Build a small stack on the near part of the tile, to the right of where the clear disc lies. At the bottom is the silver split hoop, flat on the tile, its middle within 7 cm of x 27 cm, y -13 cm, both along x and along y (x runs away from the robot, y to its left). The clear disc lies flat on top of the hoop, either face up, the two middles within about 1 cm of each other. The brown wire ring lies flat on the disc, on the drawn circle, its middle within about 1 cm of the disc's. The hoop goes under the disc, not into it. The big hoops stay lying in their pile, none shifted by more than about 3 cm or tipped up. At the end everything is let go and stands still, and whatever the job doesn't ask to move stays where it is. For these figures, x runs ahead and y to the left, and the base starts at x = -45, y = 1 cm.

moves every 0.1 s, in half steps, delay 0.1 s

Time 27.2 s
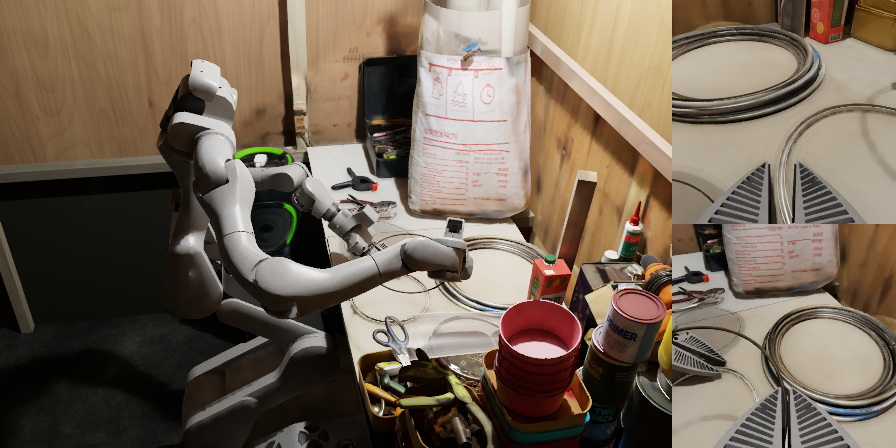C535 R573763586519562576597501475004e475725507 L548810635576558469463499407021e414760707 E500530

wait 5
L497472504496498499500
L493444509494498497500
L476434529482492496500
L461436547474486498500
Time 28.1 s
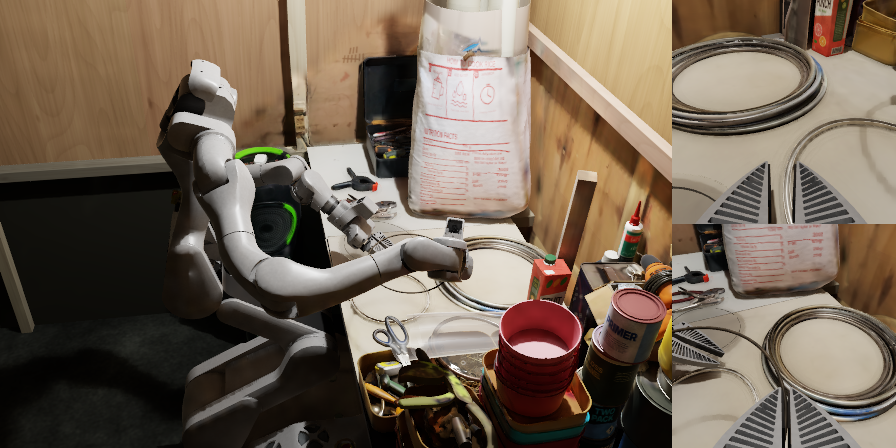C535 R573763586519562576597501475004e475725507 L547800640578554469466495406021e408759707 E500530

L450466544469486504500
L450492540465486507500
L454506544464484511500
L456506544466484512500
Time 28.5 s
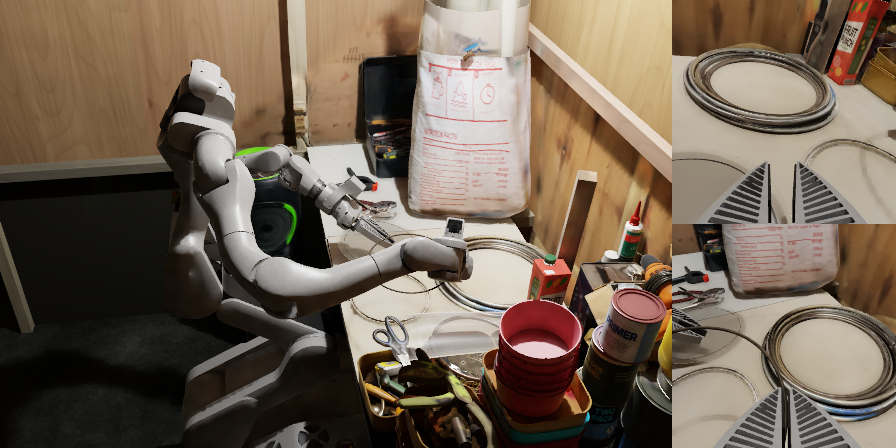C535 R573763586519562576597501475004e475725507 L539795651580550466478471407021e391755704 E500530

L458506545468486512500
L458506545466486512500
L458510545466484512500
L457512547468484514500
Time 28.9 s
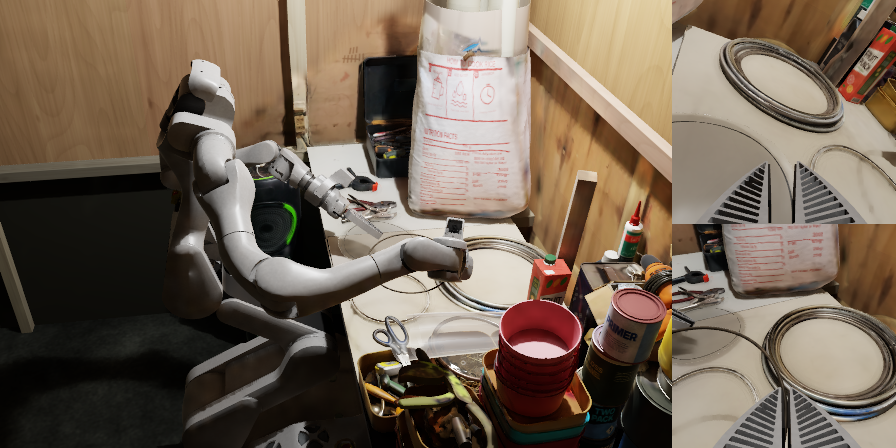C535 R573763586519562576597501475004e475725507 L531795662580547463491449415021e380752698 E500530

L457510547466486513500
L457510547466486513500
L459510547466486513500
L460508545466486513500
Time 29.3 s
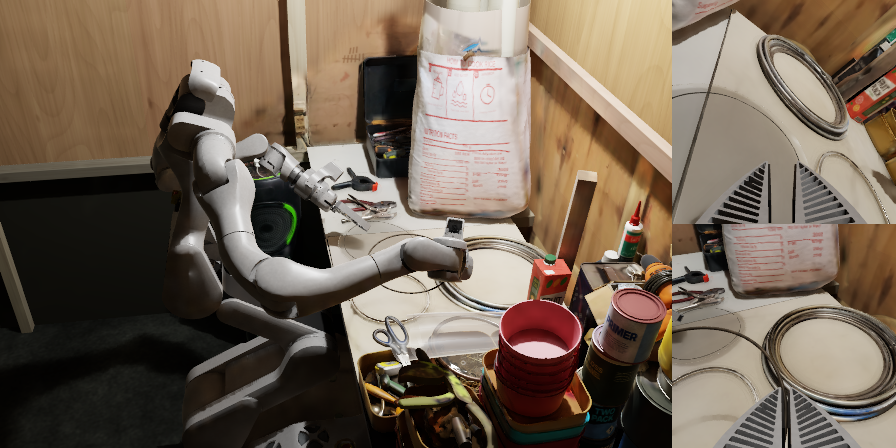C535 R573763586519562576597501475004e475725507 L522796673580545461505429429021e375751692 E500530

L464508545466488513500
L463508547468488514500e489486519
L465508550468486514500e483476534
L460516557470486516500
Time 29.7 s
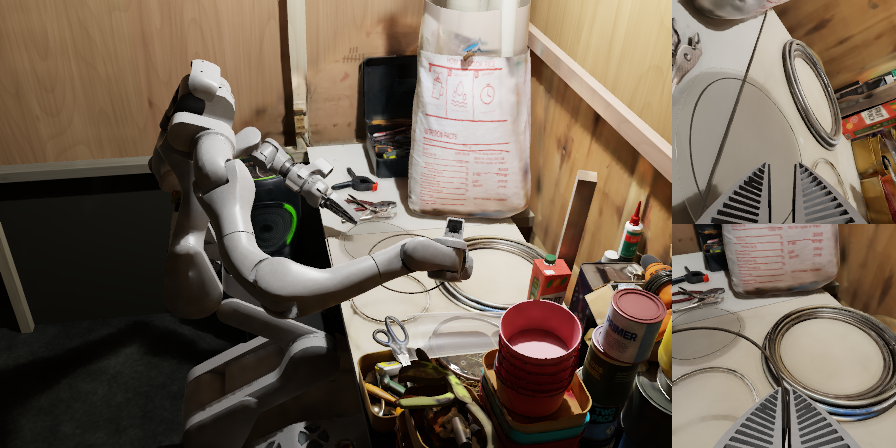C535 R573763586519562576597501475004e475725507 L515796682580542457518415450021e373749693 E500530

L463522551472488516500
L470526540476490513500e484468544
L477522533483492510500e481458552
L478526529486492510500
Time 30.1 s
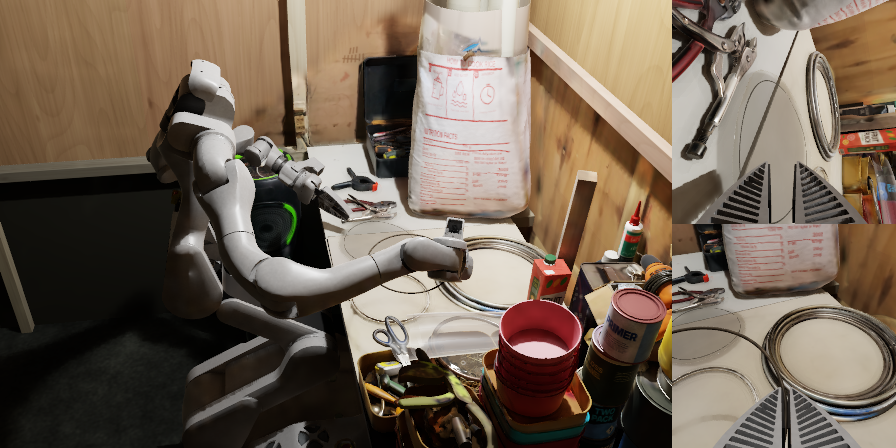C535 R573763586519562576597501475004e475725507 L509799691580541456528410468021e370745699 E500530

L483524520489494509500
L488520514491496507500e492472531
L490516513493496505500e491468535
L490516513495496505500
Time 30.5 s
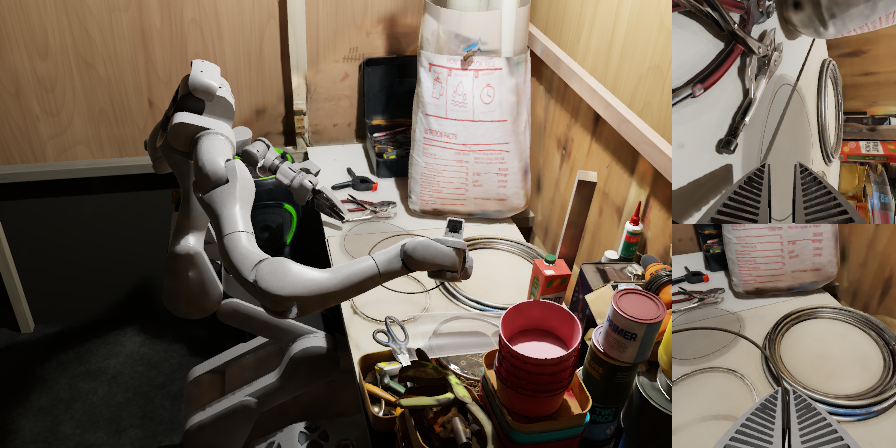C535 R573763586519562576597501475004e475725507 L507802694580541456533409475021e369740704 E500530

L493512509495496505500
L493512507495498503500
L493512509495498503500e497482520
L493512507495498503500e497480524
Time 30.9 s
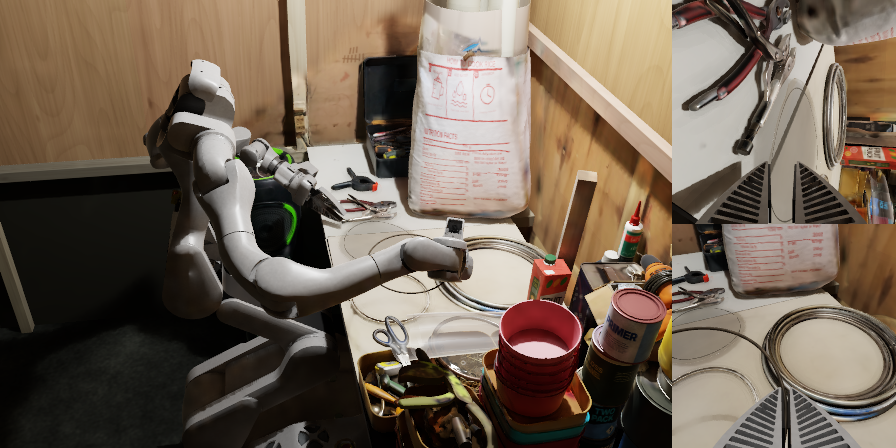C535 R573763586519562576597501475004e475725507 L505803696580541456536409479021e368738707 E500530

L495510505
L498506502
hold
hold
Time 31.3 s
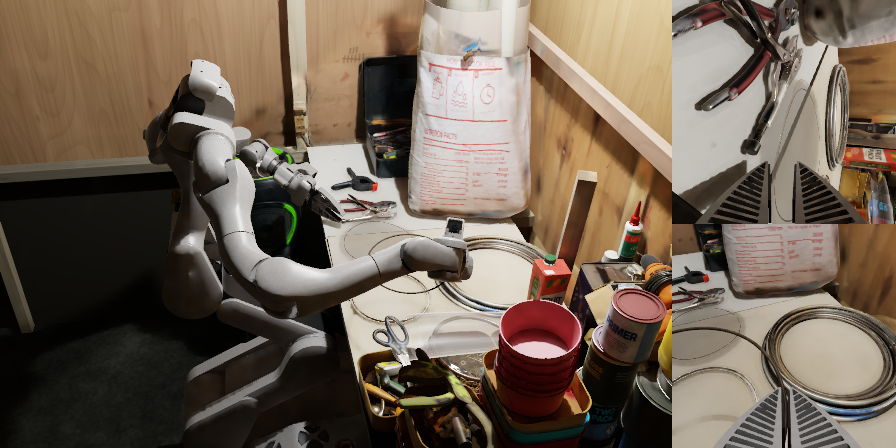C535 R573763586519562576597501475004e475725507 L505805696579542456537409480021e370736711 E500530

hold
L505514495498510500500
L511526491498522500500
L517524492502518500500
L521514493502506500500e526490534
L525506483e515490522
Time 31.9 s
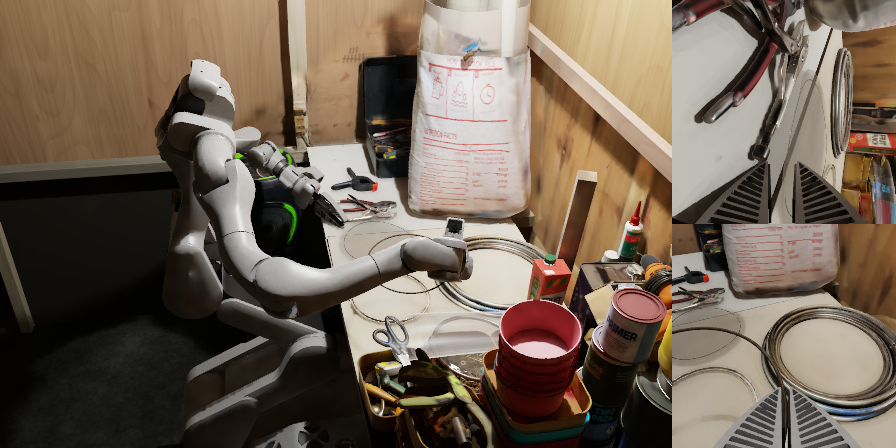C535 R573763586519562576597501475004e475725507 L508809694575541448534409477021e376737717 E500530

L528504486
L531502480
L535498479
L522498487
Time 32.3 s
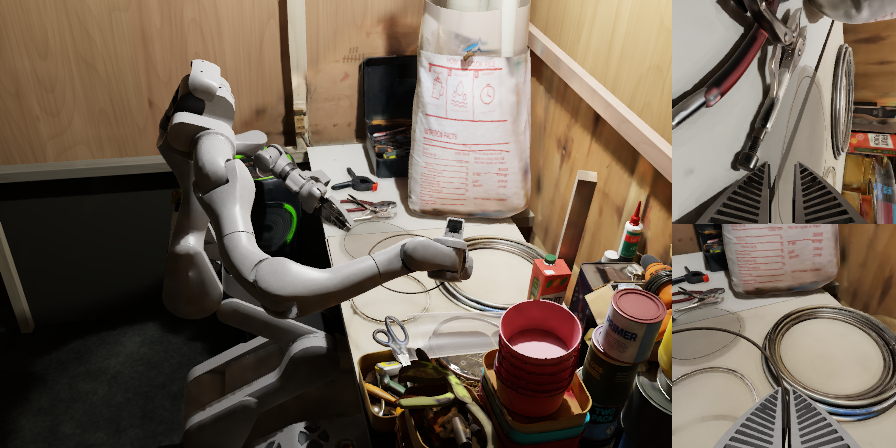C535 R573763586519562576597501475004e475725507 L513810690574542448535409477021e378738719 E500530

L508498497
L502492500506502489489
L500486502509504477489
L495480503510504473485
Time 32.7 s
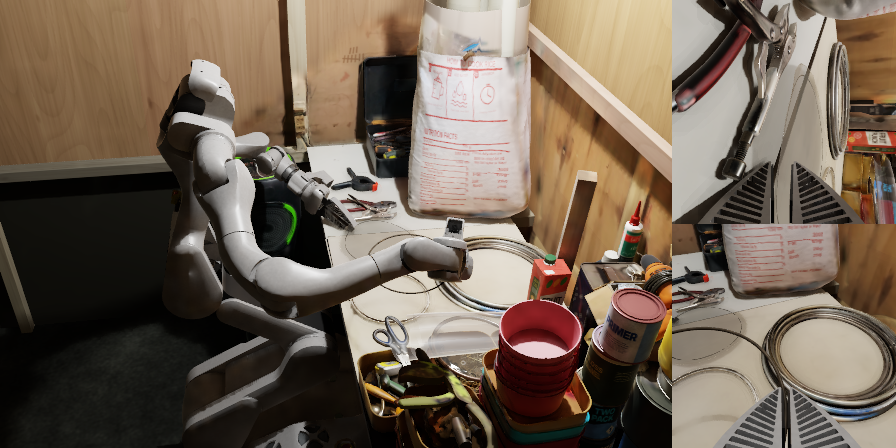C535 R573763586519562576597501475004e475725507 L514808690577537448527407473009e378739717 E500530

L495482505509504475491
L497490504506502485500
hold
L498486500496500499500
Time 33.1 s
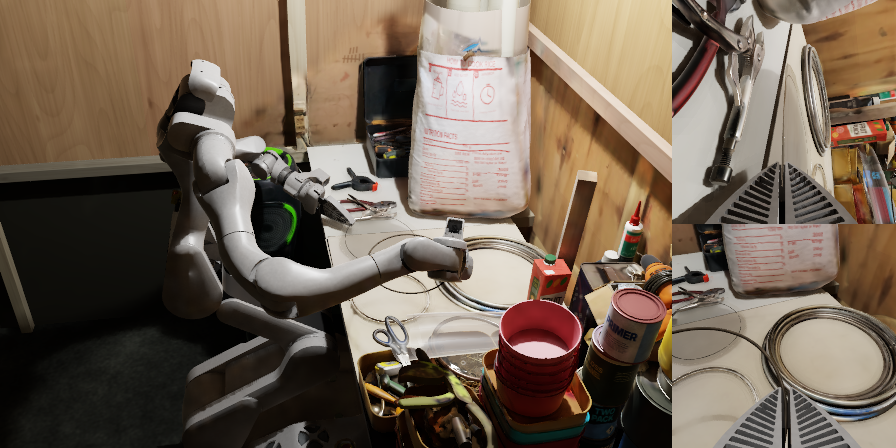C535 R573763586519562576597501475004e475725507 L514806690580530448515406469001e376738716 E500530

L500470500492500497499
L498456500489500494499
L498442498485500494499
L498464500490502497499
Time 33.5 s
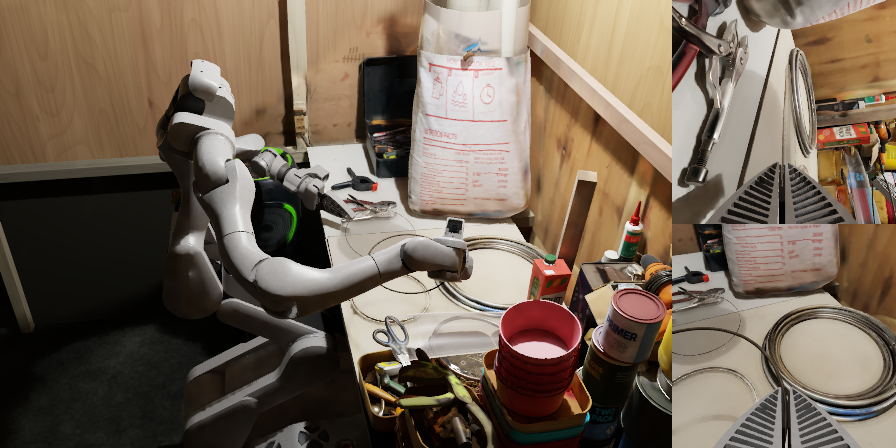C535 R573763586519562576597501475004e475725507 L514796690581523446512403477001e376738716 E500530

L498494500
L500500500
hold
hold
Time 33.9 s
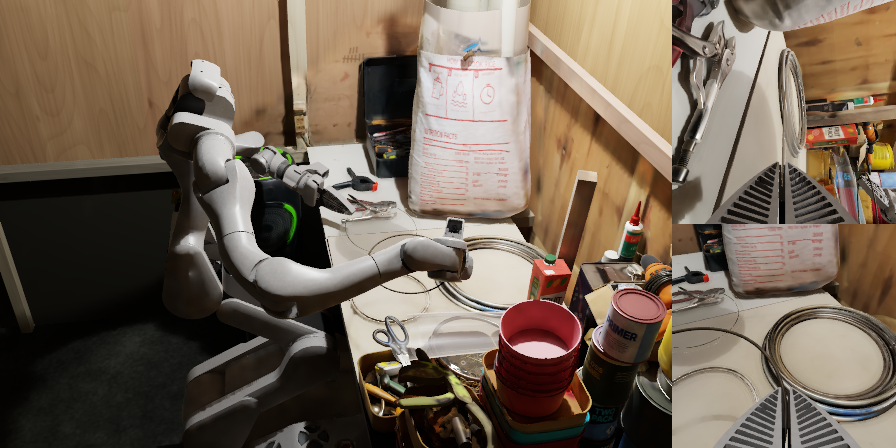C535 R573763586519562576597501475004e475725507 L514795690581522445511403478001e376738716 E500530

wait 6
L501500478
L502500454
L502500438
L503500434
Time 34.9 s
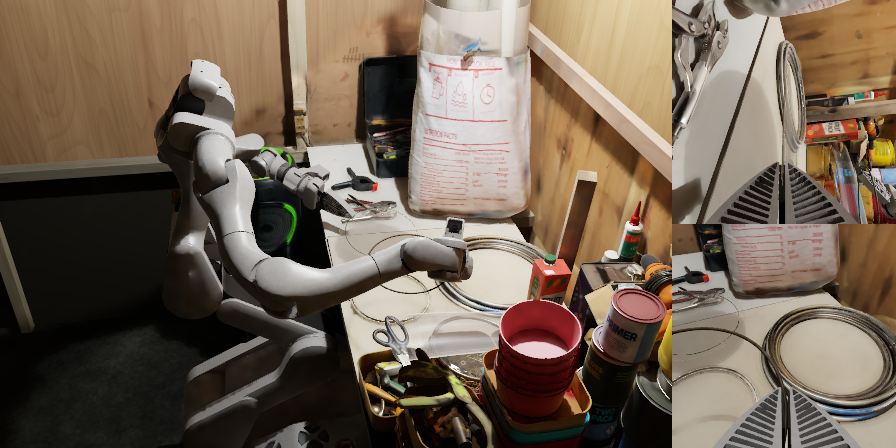C535 R573763586519562576597501475004e475725507 L514795682580522445511403478001e374739713 E500530

L504500442
L504498442
L505498436
L505498436
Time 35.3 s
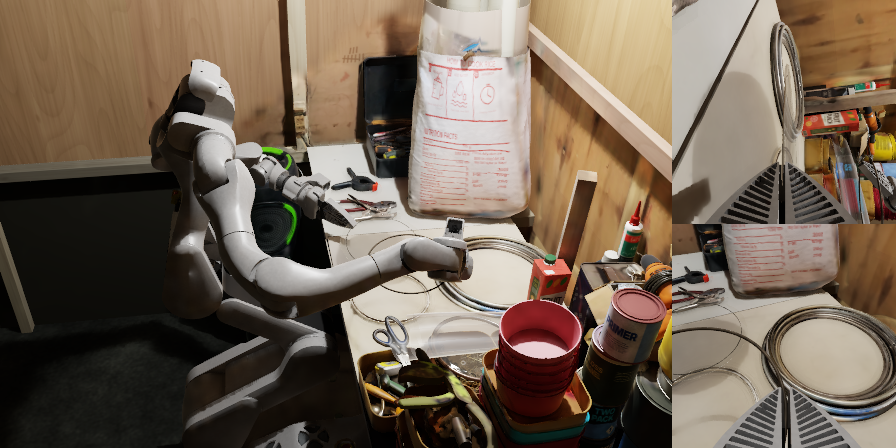C535 R573763586519562576597501475004e475725507 L515795668580522444511403478001e372742707 E500530

L504498438
L505498434
L504498440
L504498440
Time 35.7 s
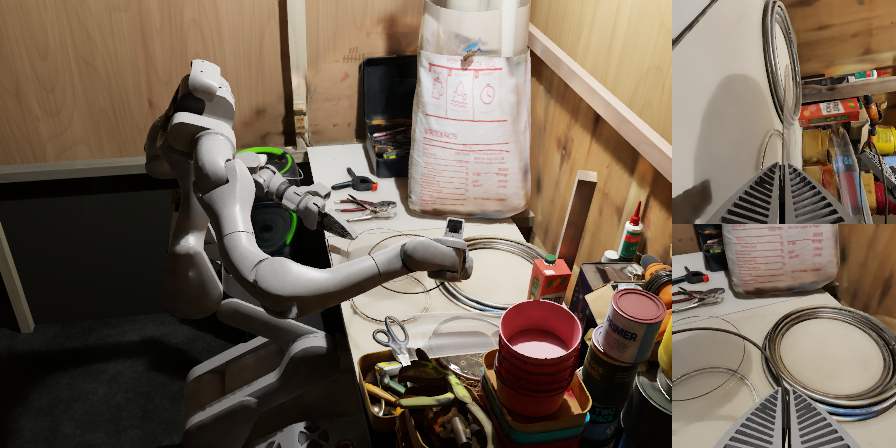C535 R573763586519562576597501475004e475725507 L515795654580522444511403478001e370744700 E500530

L505498436
L506498438
L506498438e494512453
L507498436e495510451
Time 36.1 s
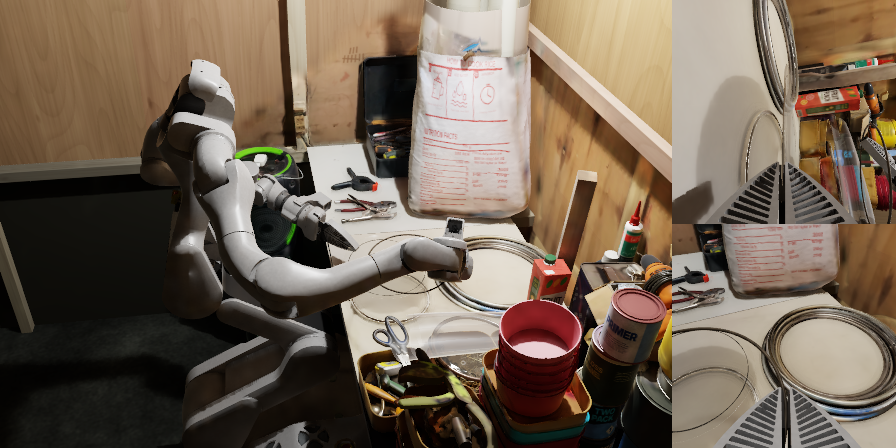C535 R573763586519562576597501475004e475725507 L516796640580522444511403477001e369746693 E500530

L506496440
L505514448502498500499
L505534452506498501499
L504542474506496503499
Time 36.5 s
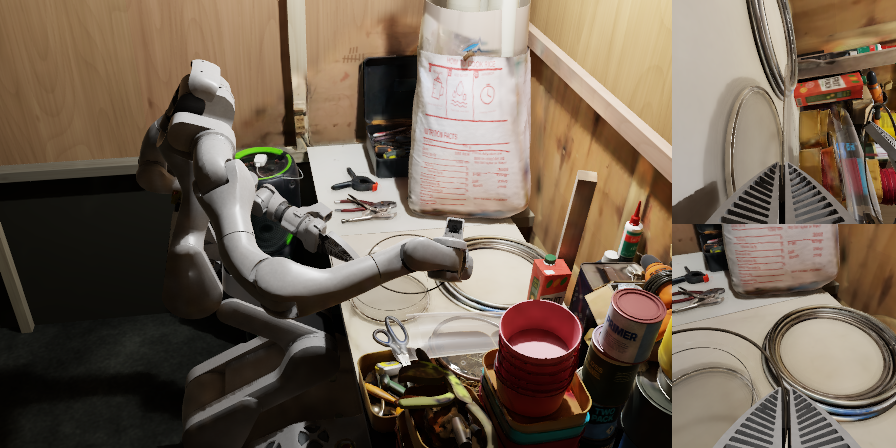C535 R573763586519562576597501475004e475725507 L516799628580524445511404475001e369748686 E500530

L505540497
L504530503
L504524503
L502512500
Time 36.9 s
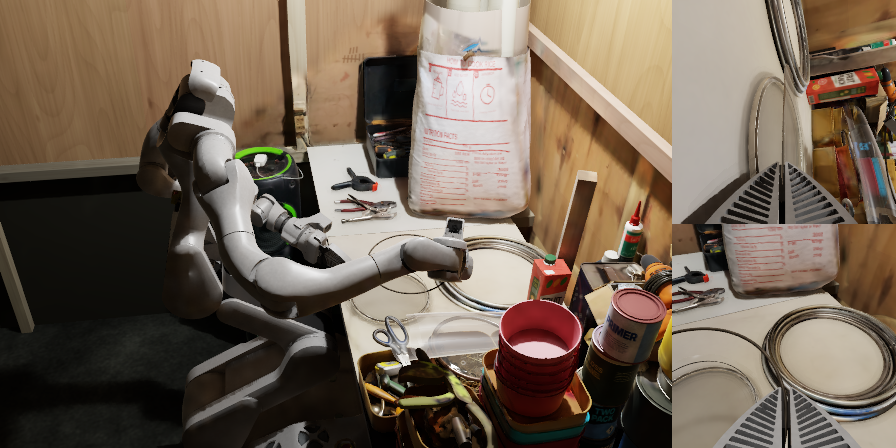C535 R573763586519562576597501475004e475725507 L517806627581525446513404474001e371749684 E500530

hold
L502500500500500500515
L502500500500500500515
L500500500500500500512
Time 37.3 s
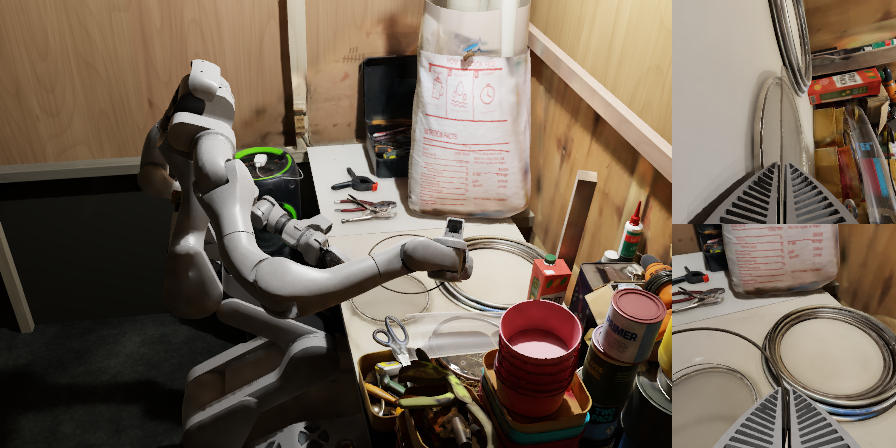C535 R573763586519562576597501475004e475725507 L517806627581525446513404474013e371750684 E500530

hold
hold
hold
hold
L487500508
